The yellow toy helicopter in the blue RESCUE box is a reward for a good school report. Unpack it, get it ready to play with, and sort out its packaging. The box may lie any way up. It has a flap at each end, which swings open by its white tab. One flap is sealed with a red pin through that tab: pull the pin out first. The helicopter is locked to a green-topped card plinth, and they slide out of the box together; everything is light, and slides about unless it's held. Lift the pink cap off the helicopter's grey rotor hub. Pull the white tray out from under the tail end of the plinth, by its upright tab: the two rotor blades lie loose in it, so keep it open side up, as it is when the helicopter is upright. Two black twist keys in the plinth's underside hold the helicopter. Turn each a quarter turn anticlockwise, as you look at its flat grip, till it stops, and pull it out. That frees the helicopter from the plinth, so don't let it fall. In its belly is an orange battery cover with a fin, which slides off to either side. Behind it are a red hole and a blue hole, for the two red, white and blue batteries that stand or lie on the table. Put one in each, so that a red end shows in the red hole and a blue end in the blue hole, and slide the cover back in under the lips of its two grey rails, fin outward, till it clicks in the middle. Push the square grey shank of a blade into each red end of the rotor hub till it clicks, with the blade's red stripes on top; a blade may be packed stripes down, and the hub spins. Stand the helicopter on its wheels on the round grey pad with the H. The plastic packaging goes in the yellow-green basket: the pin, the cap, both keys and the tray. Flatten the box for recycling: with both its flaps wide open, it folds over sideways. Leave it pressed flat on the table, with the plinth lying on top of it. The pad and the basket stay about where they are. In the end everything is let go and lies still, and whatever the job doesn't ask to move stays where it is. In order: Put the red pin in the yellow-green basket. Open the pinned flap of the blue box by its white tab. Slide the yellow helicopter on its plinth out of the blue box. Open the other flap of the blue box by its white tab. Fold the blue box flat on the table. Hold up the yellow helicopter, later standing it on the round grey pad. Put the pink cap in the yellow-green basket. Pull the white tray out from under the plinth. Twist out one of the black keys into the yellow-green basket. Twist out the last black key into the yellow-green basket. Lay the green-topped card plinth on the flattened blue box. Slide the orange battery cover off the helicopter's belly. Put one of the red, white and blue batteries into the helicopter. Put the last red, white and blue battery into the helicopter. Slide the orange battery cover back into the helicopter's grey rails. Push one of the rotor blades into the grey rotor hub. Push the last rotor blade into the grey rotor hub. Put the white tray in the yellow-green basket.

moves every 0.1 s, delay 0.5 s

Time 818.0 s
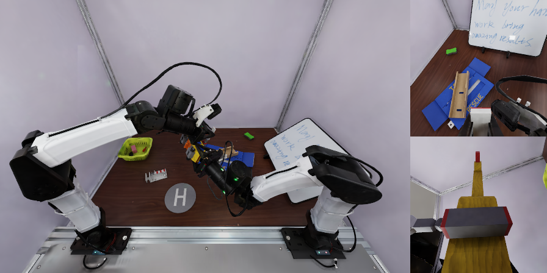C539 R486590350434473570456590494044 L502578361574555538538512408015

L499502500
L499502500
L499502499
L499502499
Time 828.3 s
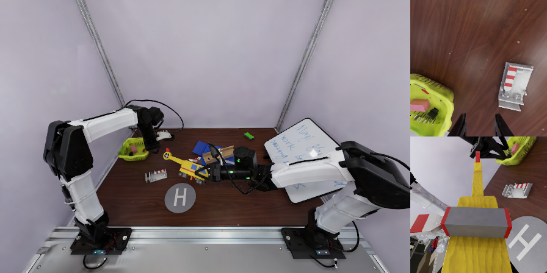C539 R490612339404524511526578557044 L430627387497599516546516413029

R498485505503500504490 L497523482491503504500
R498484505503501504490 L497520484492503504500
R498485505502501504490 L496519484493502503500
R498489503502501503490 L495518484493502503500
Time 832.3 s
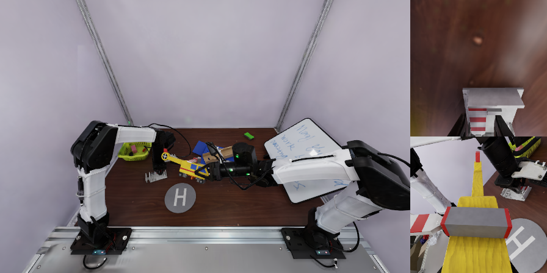C539 R490611339404527509526572565044 L432655376487599495537500407029

L501504501500500500480
L500502500500500500486
L500501500500500500495
L500501500500500500495
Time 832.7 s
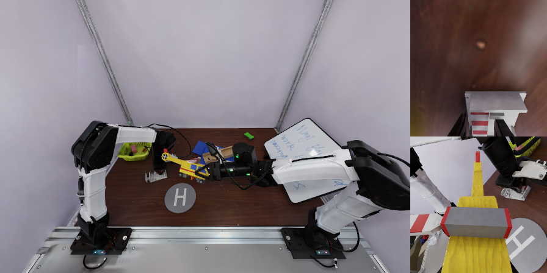C539 R490611339404528509526572565044 L433656376487599496537501407029

L499501499500500500495
R495505499508498498490
R491510497516497497490
R487515496523496495490 L499492499
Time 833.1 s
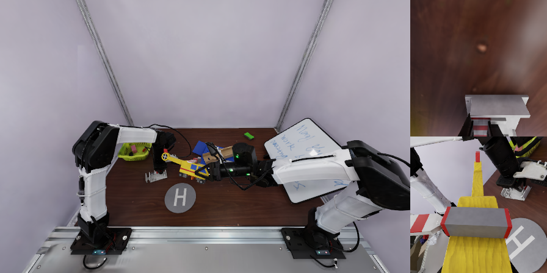C539 R490611339404528509526572565044 L433657377487599496537501407015

R484520496527495494490 L499483499
R482524497529495492490 L500474499
R482525499530495492490 L501466500501499500490
R482521500531495493490 L509458502504493500490
R481517500532495494490 L516453502508488499490
R480515500533495495490 L523450500512482498490
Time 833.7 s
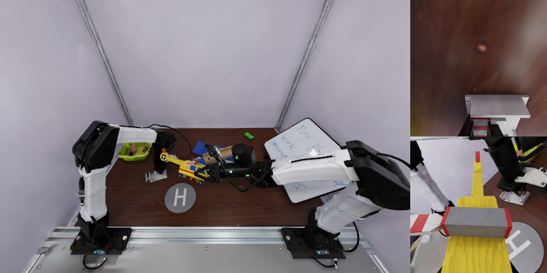C539 R488612338404528510526562574044 L433657377487599496537501407015

R478513500533495496490 L526448498515478498490
R477511500533495496490 L527447498517474497490
R477510501533495496490 L527447499517471496490
R477507502533495497490 L525448497517470495490
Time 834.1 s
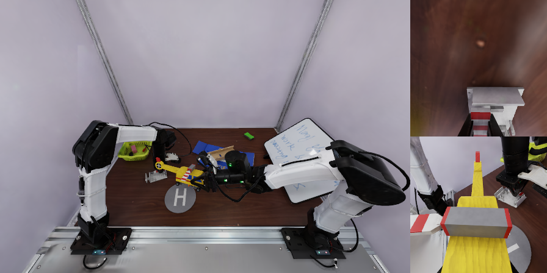C539 R485619336407534512525540588044 L434653377486599495539500408015

R476505502533495498490 L524448496517469494490
R476505502532495498490 L523448494517469492490
R476506501531495498490 L523446493517470491490
R478504501528496498490 L521446492517470489490
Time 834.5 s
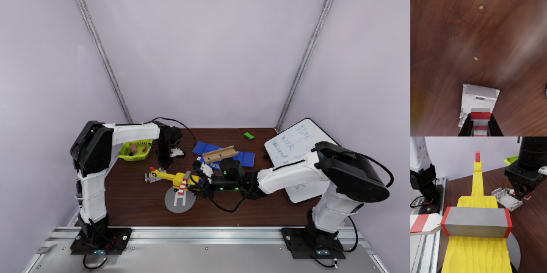C539 R481626334408537515521512597044 L443644375488599503553509416015

R480503502525497499490 L520445492517470488490
R481502502523497499490 L519445490516469487490
R481501502522497500490 L518445489516469486490
R484499503516498500490 L517445488515470484490
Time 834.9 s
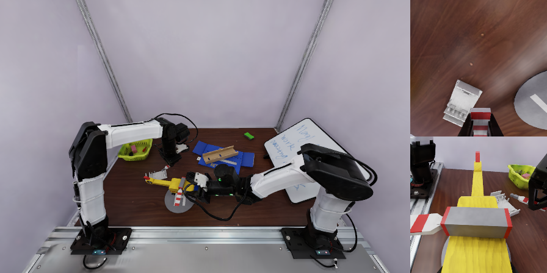C539 R477631333409537520514483598044 L451635371489599513573516433015

R486497503510499501490 L514446486515470483490
R489495503506500502490 L507454492512477486490
R489494503504500503490 L505458493511480487490
R490495502502500503490 L503461493510481488490
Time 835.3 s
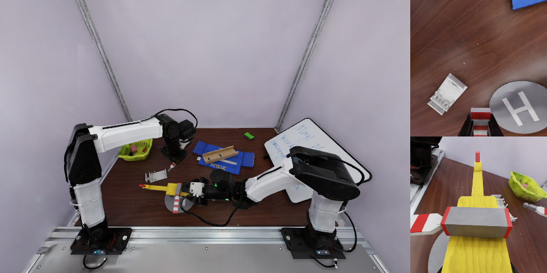C539 R474635332410537523508461592044 L459625366493597522588516455015

R490497502 L501469490509485490490
R492498501 L499474487508489492490
R495498501 L495479489507493494490
R498499500 L491485491506495496490
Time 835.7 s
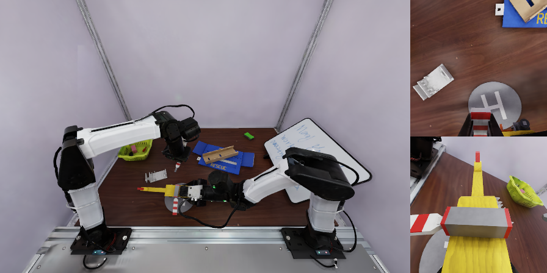C539 R473635332410536525506453588044 L465617360498596529597509477015

L492489494505496497490
L495488498505497497490
L497486499506497496490
L498485499506498495490
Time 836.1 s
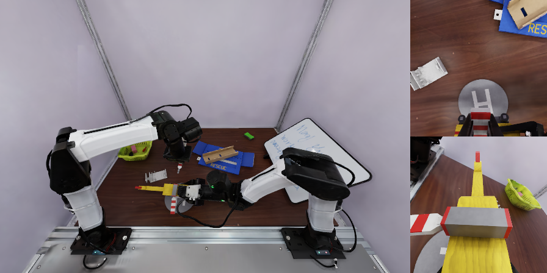C539 R471635333409534525506451587044 L467614356500595533599504487015

L497486497506498495490
L497486497506498495490
L498485500506498495490
L499484503507498495490
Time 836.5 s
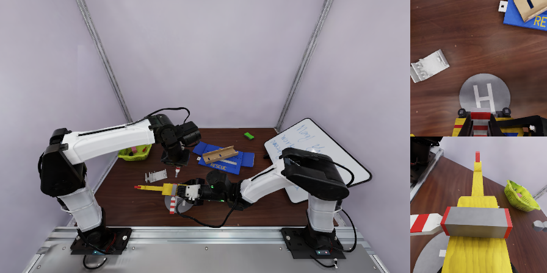C539 R470634333409533526507451587044 L465616352499595532599505490015

L500483505507498496490
L499483506506499496490
L499482505506499496490
L499483506506499496490
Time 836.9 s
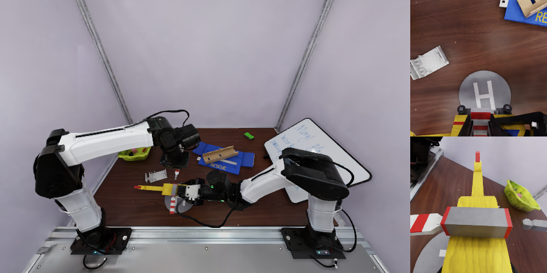C539 R470634333409533526507451587044 L464617350499595532599505490015

L499484505505499496490
L500487504504499497490
L501492503502499498490
L502497503
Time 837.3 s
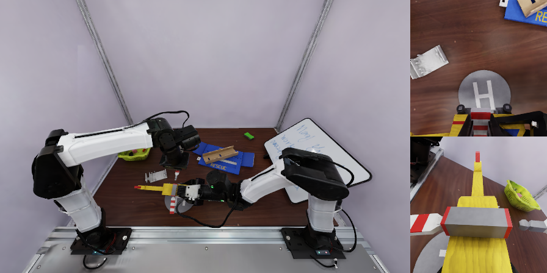C539 R470634333409533526507451587044 L465617349499594533599505491015

L502498502
L502500501
hold
hold
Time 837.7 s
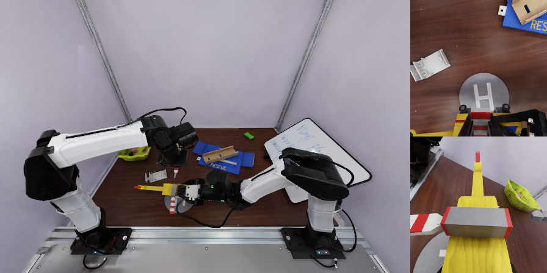C539 R470634333409533526507451587044 L464613350501593536600502491015

L500502500
L500502500
L500502500
L500502500
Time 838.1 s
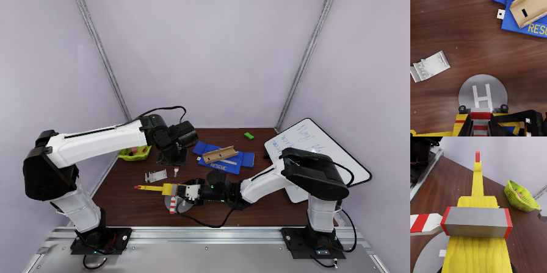C539 R470634333409533526507451587044 L464612350502593538600501492015

L500503500
L500503500
L501505497
L501506494
L502507491
L502508489
L502510487
L501511487
L500510489
L499507492
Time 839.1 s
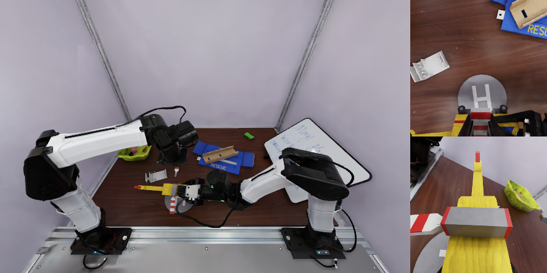C539 R470634333409533526507451587044 L464612350502593538600501493015

L498505495
L497503496
L497503496
L497503496
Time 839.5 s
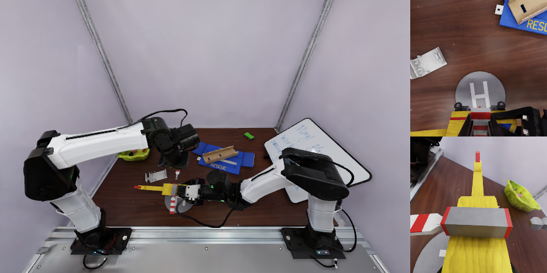C539 R470634333409533526507451587044 L466614348502593537600501492015

L497502496
L499499498
L499496499
L499496500
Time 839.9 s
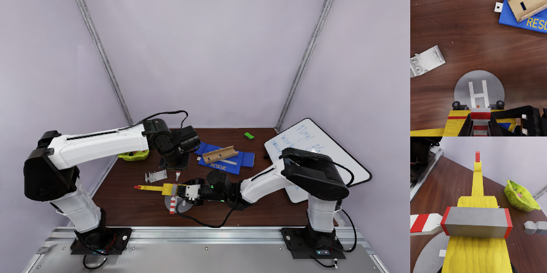C539 R470634333409533526507451587044 L466615347502593537600501493015

L499497500
hold
hold
hold
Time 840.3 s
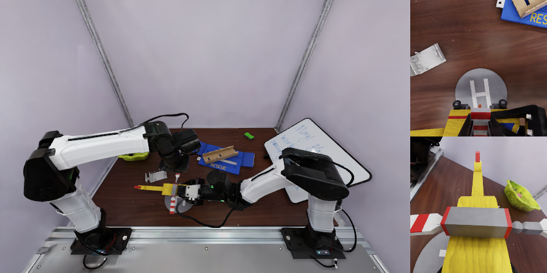C539 R470634333409533526507451587044 L465616346501593537600502492015

hold
L500502499
L500503498
L500503496
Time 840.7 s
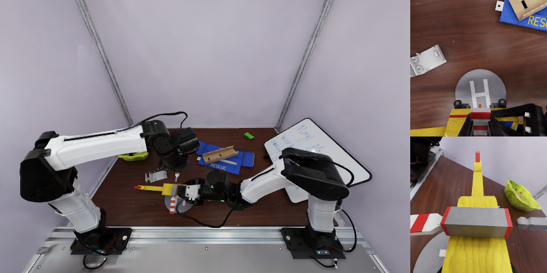C539 R470634333409533526507451587044 L465615346502593537600501492015

L500503496
L500502496
L500501497
L500501497
L500500497
L500500496
L500500496
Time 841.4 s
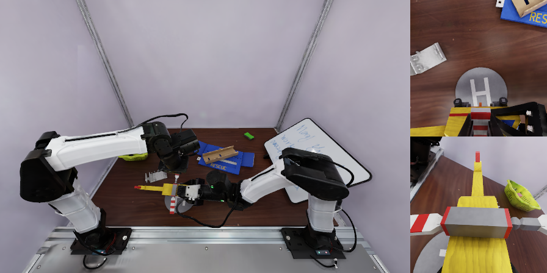C539 R470634333409533526507451587044 L465616345501593537600502492015

L500500497
hold
hold
hold
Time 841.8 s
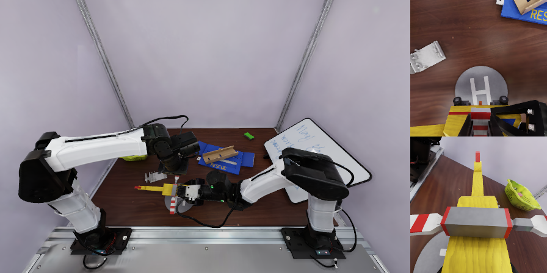C539 R470635332409533525506451587044 L465617344501593537600502492015

hold
hold
hold
hold
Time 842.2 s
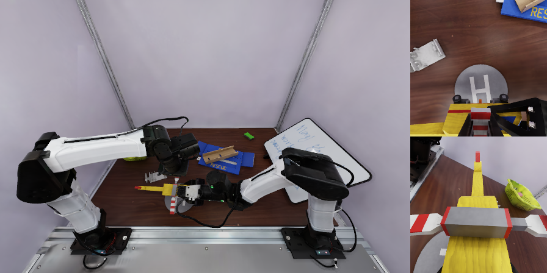C539 R470635332409534525506451587044 L465617343501593537600502492015

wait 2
L499502498499500499490
L499503496
L499504493
L500504492
L500505491
L500506490
L500507490
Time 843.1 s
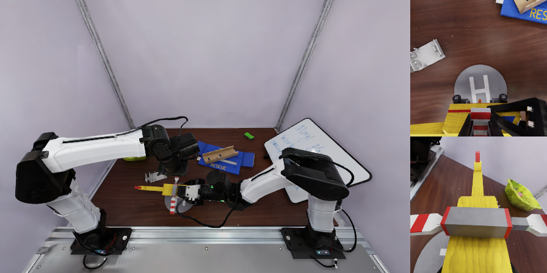C539 R470635332409534525506451587044 L465617343502593537600501492015

R500498501 L500508489
R500498502 L500507490
R501497503 L501507491497501501490
R500497502 L501506493497501501490
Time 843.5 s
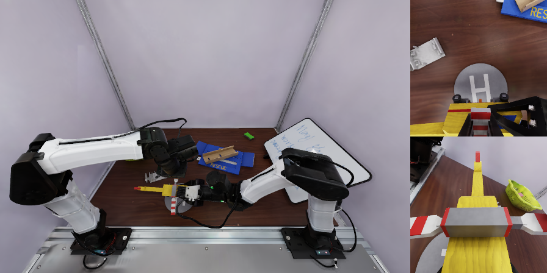C539 R470635332409534525506451587044 L464618342502592538600501492015

R500497502 L500505494497501501490
R500497502 L500505495497501501490
R500497502 L500504496497501501490
R500498502 L501502499497501500490
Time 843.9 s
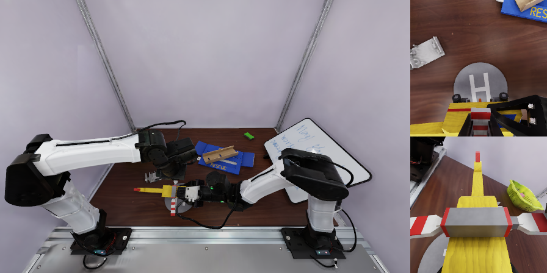C539 R470635331409534524505451587044 L464618340503592540600500492015

R500498502 L501501501
R500498502 L501500503
R500498502 L502498505
R500498501 L503497507
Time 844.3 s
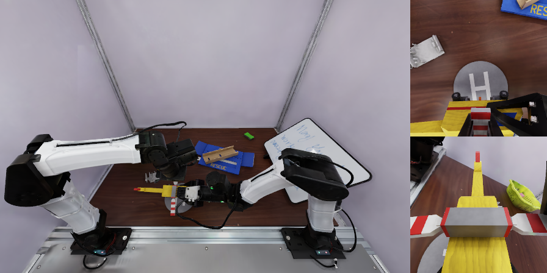C539 R470635331409534524505451587044 L464619340503592539600501492015

R500498502 L503496507
R500498501 L503496507
L503498505
R500501498 L502499504498502502490
R500501498 L502499504
R500501498 L502500504
R500501498 L502499504
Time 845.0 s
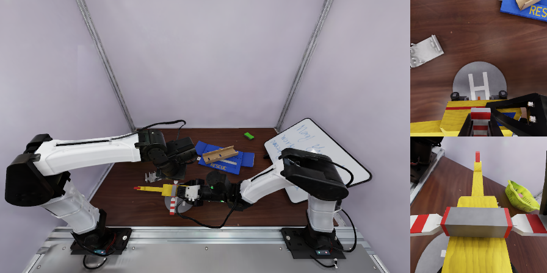C539 R470634332409533525506451587044 L464618341504592538600499493015

R500502498 L502499503
R500501497 L502499502
R500502497 L501499501
R500502497
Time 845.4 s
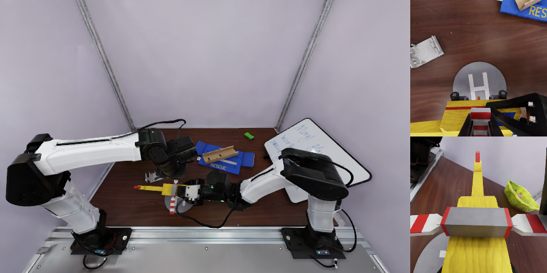C539 R470634332409532525507451587044 L464618341504592538600499492015

R500502497
R500502498
R501502498
R501502499
